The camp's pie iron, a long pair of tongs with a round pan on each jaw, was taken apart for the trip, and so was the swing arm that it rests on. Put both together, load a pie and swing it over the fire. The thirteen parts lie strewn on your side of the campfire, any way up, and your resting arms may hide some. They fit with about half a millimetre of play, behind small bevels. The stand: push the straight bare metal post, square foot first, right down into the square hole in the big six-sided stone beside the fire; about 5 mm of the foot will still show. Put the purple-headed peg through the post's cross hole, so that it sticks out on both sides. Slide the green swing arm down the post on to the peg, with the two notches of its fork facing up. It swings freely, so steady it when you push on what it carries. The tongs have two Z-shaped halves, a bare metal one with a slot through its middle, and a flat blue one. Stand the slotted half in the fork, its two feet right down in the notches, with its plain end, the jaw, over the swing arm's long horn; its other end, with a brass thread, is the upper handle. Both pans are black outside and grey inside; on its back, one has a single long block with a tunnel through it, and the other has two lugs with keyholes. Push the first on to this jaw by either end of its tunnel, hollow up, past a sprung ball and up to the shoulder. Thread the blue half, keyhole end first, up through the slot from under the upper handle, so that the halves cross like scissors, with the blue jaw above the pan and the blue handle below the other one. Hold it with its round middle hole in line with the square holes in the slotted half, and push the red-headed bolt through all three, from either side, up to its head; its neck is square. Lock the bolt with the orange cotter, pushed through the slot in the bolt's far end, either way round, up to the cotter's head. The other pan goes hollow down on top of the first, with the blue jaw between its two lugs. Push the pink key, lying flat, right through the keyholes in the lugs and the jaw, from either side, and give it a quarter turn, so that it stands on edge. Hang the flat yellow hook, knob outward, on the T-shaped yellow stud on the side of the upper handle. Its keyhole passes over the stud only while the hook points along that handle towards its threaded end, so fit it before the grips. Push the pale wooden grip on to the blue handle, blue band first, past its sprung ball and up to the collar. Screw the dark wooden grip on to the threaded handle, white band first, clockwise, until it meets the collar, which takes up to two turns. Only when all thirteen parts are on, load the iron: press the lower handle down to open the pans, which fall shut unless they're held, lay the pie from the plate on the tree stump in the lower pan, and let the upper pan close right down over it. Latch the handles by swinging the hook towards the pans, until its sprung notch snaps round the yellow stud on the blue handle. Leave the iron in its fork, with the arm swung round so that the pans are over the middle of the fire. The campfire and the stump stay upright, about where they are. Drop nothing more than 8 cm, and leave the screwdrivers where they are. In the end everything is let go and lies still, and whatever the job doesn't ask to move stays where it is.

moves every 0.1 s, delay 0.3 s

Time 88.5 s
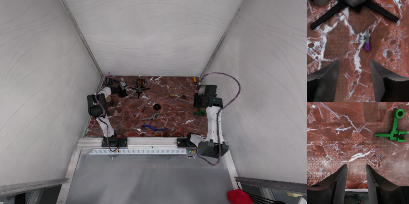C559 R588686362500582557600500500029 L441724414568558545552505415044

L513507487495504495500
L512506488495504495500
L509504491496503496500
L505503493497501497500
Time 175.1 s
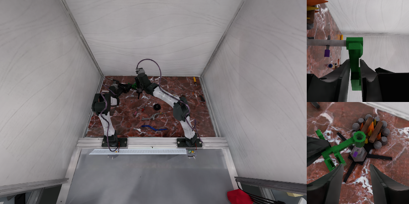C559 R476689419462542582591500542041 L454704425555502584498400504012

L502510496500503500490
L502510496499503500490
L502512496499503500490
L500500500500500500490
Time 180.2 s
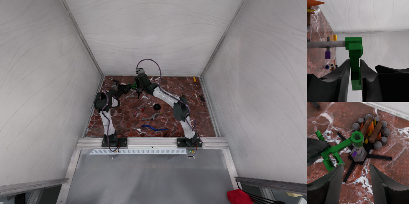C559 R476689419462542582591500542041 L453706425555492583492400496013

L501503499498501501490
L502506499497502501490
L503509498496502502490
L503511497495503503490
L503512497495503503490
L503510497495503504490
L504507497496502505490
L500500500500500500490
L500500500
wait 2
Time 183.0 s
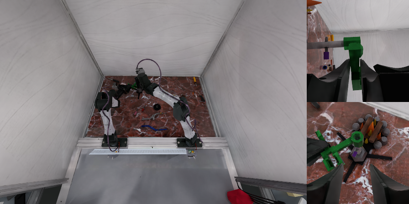C559 R476689419462542582591500542041 L453706425556490583489401495013

L503506495501503506490
L503503497504503505490
L502500499505503503490
L502497501506502502490
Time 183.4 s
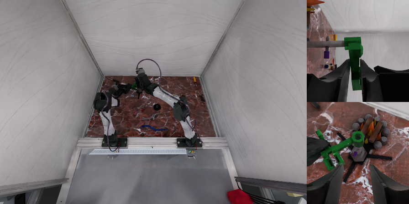C559 R476689419462542582591500542041 L453706425556494583492400498013

L502496503507502501490
L500497504508501499490
L498499506508500497490
L498498506506500497490
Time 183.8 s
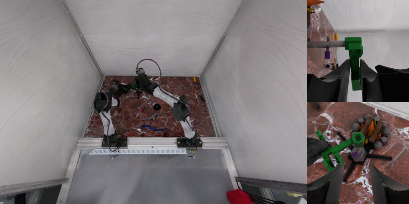C559 R476689419462542582591500542041 L454706425556493582493400497013

L500500500500500500490
L500500500500500500490
hold
hold
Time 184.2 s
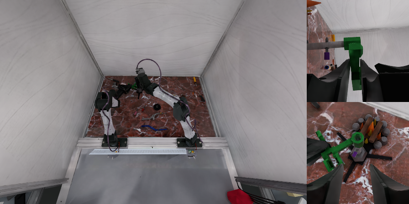C559 R476689419462542582591500542041 L453706425556488582491401492013

L500498500498500502490
L501495500497499505490
L501492500495499507490
L501492500495499508490
L500494500498499506490
L500497500501499504490
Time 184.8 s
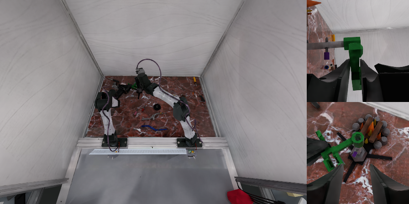C559 R476689419462542582591500542041 L453706425556490582492401494013

L500500499503500503490
L500500499503500503490
L500503499503500502490
L500505499503500502490
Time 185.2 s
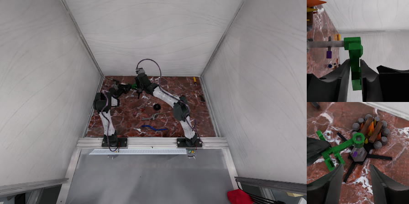C559 R476689419462542582591500542041 L454706425556496583496400498013

L500507499503500502490
L500510499503500502490
L502510499503500502490
L505509498503501502490
L507507498503501502490
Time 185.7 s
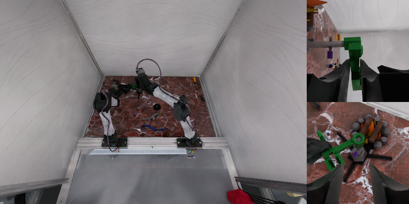C559 R476689419462542582591500542041 L454707425556496583496400498013

L506503500504501501490
L505500502505502500490
L504498504505502499490
L504495505505502499490
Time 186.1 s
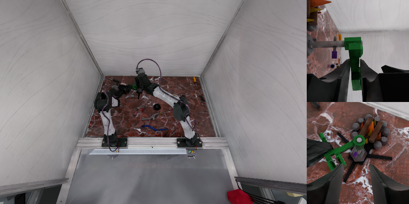C559 R476689419462542582591500542041 L454709425556496583497400498013

L504494505506502499490
L504494504507502499490
L504494504507502499490
L504496504506502499490
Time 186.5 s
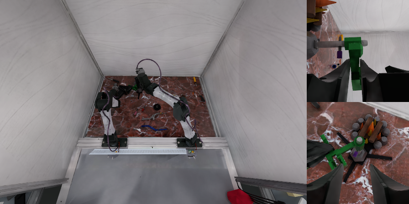C559 R476689419462542582591500542041 L454711426556497583496400498013

L505498505505502499490
L504500504504502499490
L502502503503501500490
L501504501
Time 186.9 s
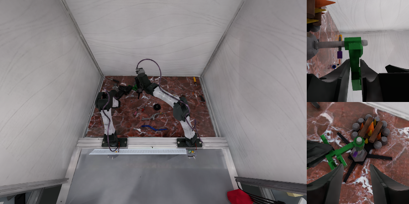C559 R476689419462542582591500542041 L454712425556494583495400496013

L500507500501500501490
L499508499
L499508500
L499508500
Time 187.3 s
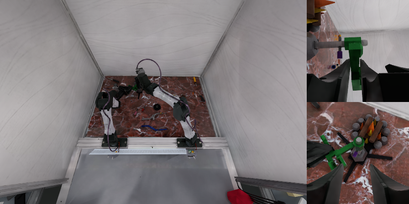C559 R476689419462542582591500542041 L454712425556493583494400495013

L499508500
L500508500
L500508500
L500508500
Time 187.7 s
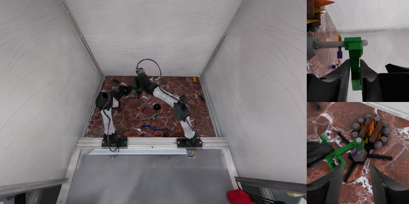C559 R476689419462542582591500542041 L454712425556492583494400495013

L500508500
L500508500
L500507501
L500507501
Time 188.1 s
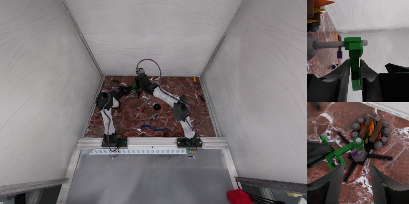C559 R476689419462542582591500542041 L454712425556492583494400494013

L500507501
L501505500498500503490
L502502500497500504490
L504500500496500504490
L505497499496500505490
L506495499495500506490
L506496498495500505490
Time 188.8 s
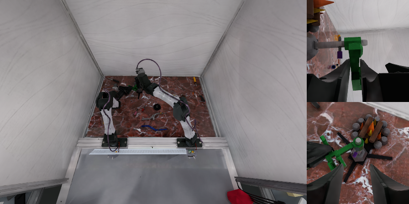C559 R476689419462542582591500542041 L454712425556491583494400493013

L504493498499500503490
L504496497
L504498497
L504499497
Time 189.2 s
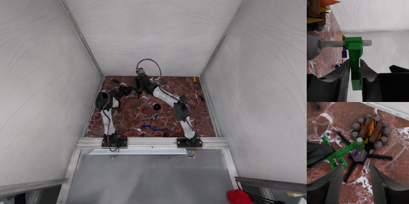C559 R476689419462542582591500542041 L454713425555497583498400498013

L504497500503501502490
L504495502504501502490
L504493505505501502490
L503492505505501502490
L502495504504501501490
L501497502502501501490
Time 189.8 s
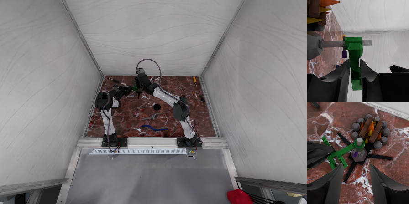C559 R476689419462542582591500542041 L454713425555497583499400497013

L500499501501500501490
L498501499
L498502499
L499502499
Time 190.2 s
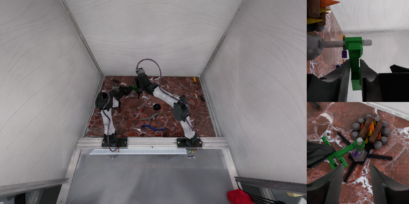C559 R476689419462542582591500542041 L454713425555496583499400497013

hold
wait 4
L499496503501500500516
L499491507502500499516
L499491507502500499515
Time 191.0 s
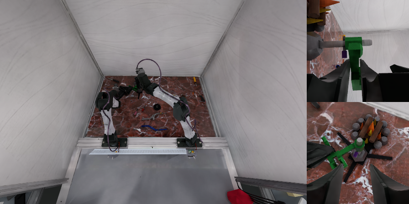C559 R476689419462542582591500542041 L454713425555496583499400496013

L500490507
L500491505501500499500
L500494503
L500497501500500500500
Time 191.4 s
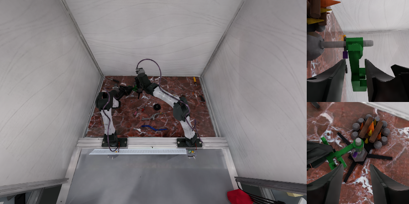C559 R476689419462542582591500542041 L454714425555496583499400496027

L500499499
hold
hold
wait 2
R511506491499493499500 L495496489
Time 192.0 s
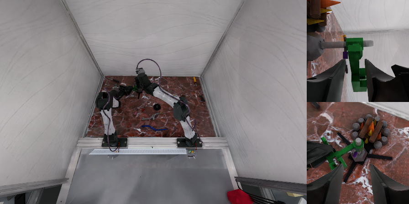C559 R476689419462542582591500542041 L454714425555496583499400496027

R521513483498487499500 L489493479501502500500
R520511482498487499500 L490491481
R522497480501484501500 L486487482501502502500
R517483479505481505500 L484488483500501503500
R513483477505482504500 L488488485499501503500
R515488474505480504500 L488486486500501504500
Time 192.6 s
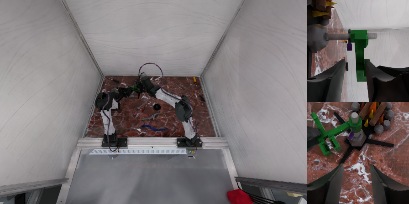C559 R481700415458550576587499549041 L453716421556498583499400498028

R515492474505478504500 L489482487501502505500
R515498474504480502500 L491481487502502504500
R518499472504479502500 L492479489502502504500
R517497471505477503500 L493481491502502504500
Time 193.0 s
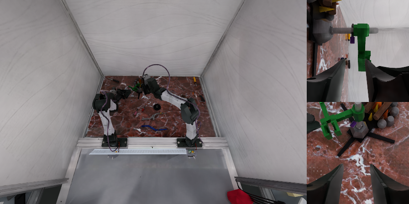C559 R487700408447549569579501561041 L449717416556502583501400501028

R514497472504479503500 L495484492501502504500
R516498471504478502500 L495483493501501504500
R516499470504476503500 L494483493501501504500
R515502471504478502500 L495484494501501504500
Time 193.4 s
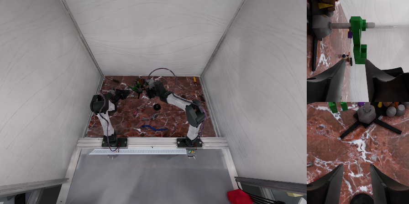C559 R495705400436550558568501573041 L448714413557504582505400501028

R517506468502478501500 L495484493501501504500
R517507466501478501500 L495484493501501504500
R517509463500478500500 L495484492500501504500
R522511460499476500500 L494482492500502505500
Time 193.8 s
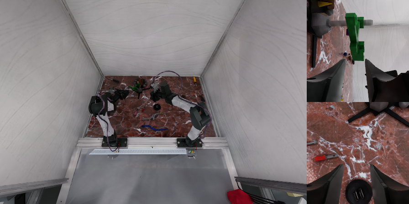C559 R502707393427550547555501584041 L447712412557506582508400501028

R524513457499474500500 L493480490500502506500
R519512461498477500500 L494483491500502506500
R520514458498476501500 L493476492501502508500
R521515454497474501500 L493470493502502509500
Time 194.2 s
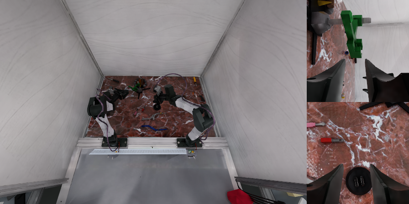C559 R508710386421550534540501592041 L446710410557509581512401502028

R519513457497477501500 L493471495502502508500
R521517456495477501500 L492469493502502509500
R520520453494476502500 L492470492501502510500
R516518456494479502500 L493475491500502509500
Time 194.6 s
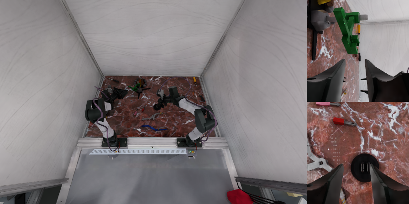C559 R515714379416551520523500597041 L445706408558513581519402502028

R514523456493481503500 L492472489500502510500
R510527456493481503500 L492471487500503511500
R500526468496484503500 L489470486498502513500
R493523483499488502500 L488468485498500515500
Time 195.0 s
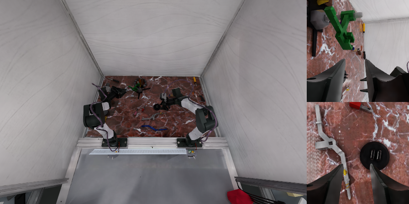C559 R521718373415552506507499600041 L443700406557518580528404501028

R491514489500492503500 L488468482497501515500
R492507490499494503500 L489471479496501516500
R494504488498495503500 L488474478495501516500
R495504485496496503500 L488474476495501517500
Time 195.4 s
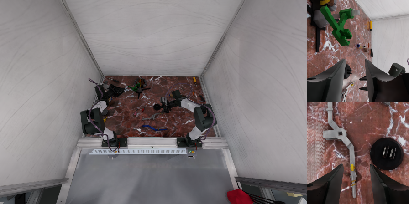C559 R522724369415552497496498600041 L441693403556525579539408501028

R495505485496496502500 L488473473494501517500
R496505484495496502500 L488471471494501518500
R496504485495496502500 L487472467494501520500
R498503489495497502500 L486475464494501522500
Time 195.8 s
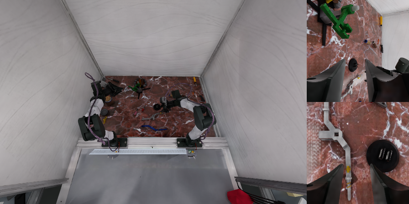C559 R521724370414552498495495600041 L438686398553535577553415503028

R499503492496498501500 L485484459493502524500
R501503494497499500500 L483492457492502526500
R501501496 L485500455491503527500
R501500498 L486504455491504528500
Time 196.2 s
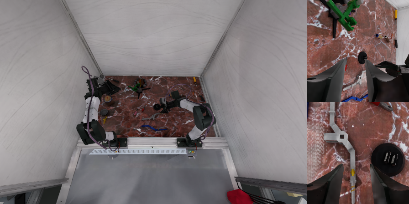C559 R520725367413550494492497600041 L435679392547547575568427504028

L485505456492504528500
L484503457493504529500
L485506458493504527500
L486508461493504524500
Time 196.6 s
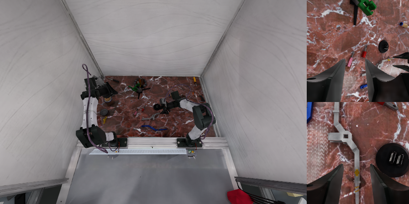C559 R520726366414550492491500600041 L431680381534565568586449506028

L487509465493503520500
L487509468493502518500
L489509470493502517500
L490508472494501515500
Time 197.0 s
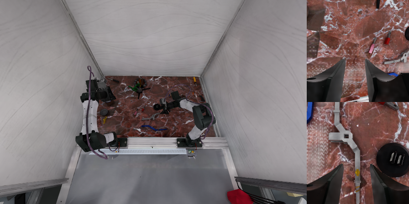C559 R520726366414550492491500600041 L428683373522574564595468504028

L492505475495501513500
L493503479496500510500
L492502482497500509500
L491502484497500509500
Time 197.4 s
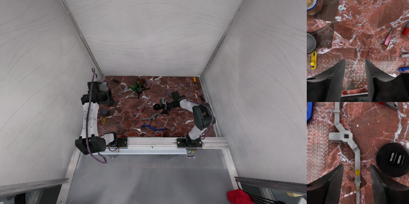C559 R520726366414550492491500600041 L425685367512579560599484502028

L490502484497499510500
L492500485498499509500
L494500486498499507500
L496499488499499504500
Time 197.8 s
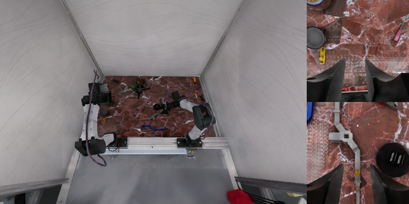C559 R520726366414550492491500600041 L423686364505581558600493501028

L498499489
L499500490
L500499490
L500499491
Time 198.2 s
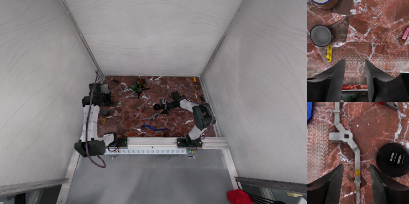C559 R520726366414550492491500600041 L421686363501582558600499501028

L500499492
L500500494
L500501497
hold
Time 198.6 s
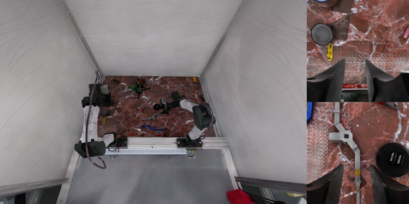C559 R520726366414550492491500600041 L421686362500582558600500501028

hold
hold
hold
hold
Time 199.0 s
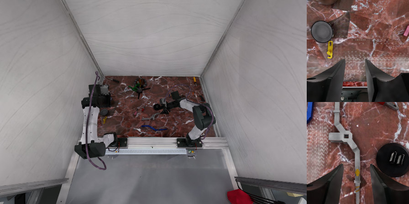C559 R520726366414550492491500600041 L421686361500582557600500501028

R497507501
R494514501499500500500
R491521500
R491528498497500499500
R494528497495500498500
R496525498495501498500
R496522499496501499500
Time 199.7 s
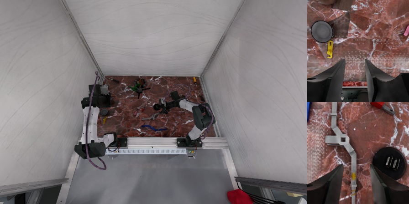C559 R518726367413549493490496599041 L421686361500582557600500501028

R498518498497501499500
R498520496496501499500
R498521495495501498500
R498521495495501498500
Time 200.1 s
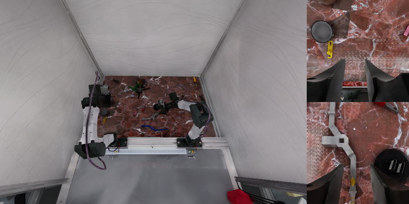C559 R516730367413549492489496599041 L421686361500582557600500501028

R498522495495501498500
R498522495495501498500
R498521495496501499500
R499519495496501498500
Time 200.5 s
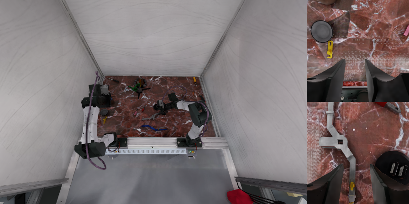C559 R515732367413549492489496599041 L421686361500582557600500501028

R501516495496501498500
R502514496496501498500
R502513496495501498500
R502513496495501498500
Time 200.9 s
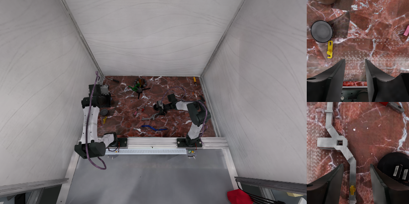C559 R514735367413549492489496599041 L421686361500582557600500501028

R502513496495501498500
R502512496496501499500
R502507497
R501503498
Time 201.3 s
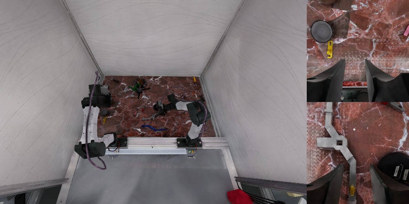C559 R514736366414550492489498599041 L421686361500582557600500501028

hold
hold
hold
hold
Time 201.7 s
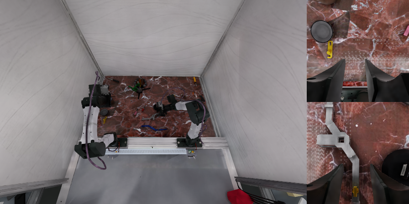C559 R514738366414550491490500599041 L421686361500582557600500501028

R501500500500500500460
R500500500500500500460
R500500500500500500473
R500500500500500500491
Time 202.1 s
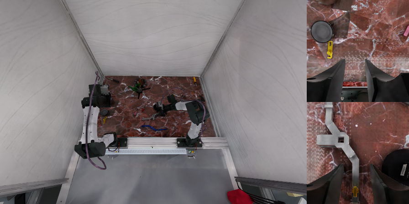C559 R514738366414550491490500599034 L421686361500582557600500501028

R501500500500500500491
R501500500500500500491
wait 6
R498486504501500501491
R496473508503500501491
R495465508503500501491
R495457510505500501491
R488443515512502501491
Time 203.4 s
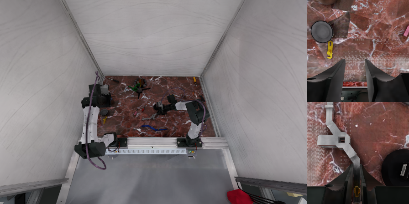C559 R514738365414550491490500599010 L421686361500582557600500501028

R483436517517504499491
R480442518519505499491
R479450519519506500491
R482462522518507500491
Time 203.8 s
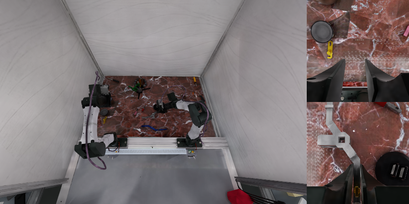C559 R514730367414551494491497600010 L421686361500582557600500501028

R482467524518507500491
R477459528523508500491
R471449532528510501491
R471445534530509502491
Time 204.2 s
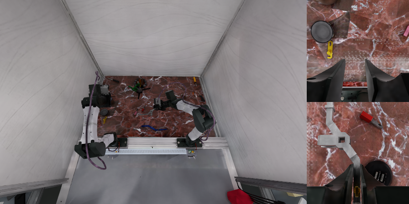C559 R510721369416554503494484599010 L421686361500582557600500501028

R474445533529509503491
R479448533526508504491
R481450531525508504491
R476449532528508502491
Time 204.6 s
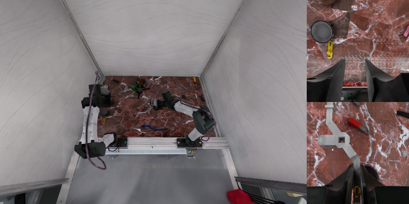C559 R504717373420557515496469595010 L421686361500582557600500501028

R471449534531509501491
R467444536534510501491
R467442539535511501491
R469443541535513501491
